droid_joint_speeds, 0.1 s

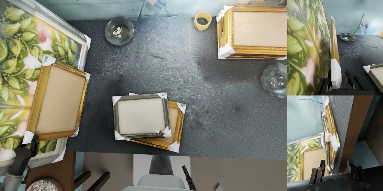R joints -59 19 -29 -77 93 -16 65, 39 -118 31, 91 39 -16, -15 -6 -99, 49. L joints 62 17 -67 -107 -54 11 -60, 204 524 278, 96 -17 -23, -14 -98 17, 27. Camera 298 4 880, 13 11 -99, 2 -99 -11

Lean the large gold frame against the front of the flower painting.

[0.00, 0.00, 0.00, 0.00, 0.00, 0.00, 0.00, 0.31, 0.02, -0.21, -0.05, -0.33, -0.09, 0.37, 0.50, 0.54]
